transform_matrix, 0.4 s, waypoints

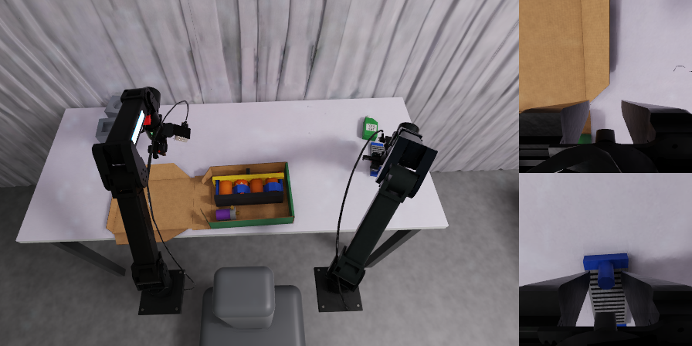R 403 -482 38, 17 -5 -98, 26 97 0, 36. L 445 295 140, 0 1 -100, 100 5 0, 39. Camera -159 -43 1004, 50 1 -87, -1 -100 -2
right matrix: -0.949 0.262 0.174 0.403 0.258 0.965 -0.045 -0.482 -0.180 0.002 -0.984 0.038; gripper: 0.036
left matrix: -0.048 0.999 0.003 0.445 0.999 0.048 0.006 0.295 0.005 0.004 -1.000 0.140; gripper: 0.039

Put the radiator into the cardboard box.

right matrix: -0.948 0.268 0.172 0.404 0.264 0.963 -0.045 -0.481 -0.177 0.003 -0.984 0.031; gripper: 0.000
left matrix: -0.047 0.999 0.007 0.445 0.999 0.047 0.005 0.295 0.004 0.007 -1.000 0.141; gripper: 0.040
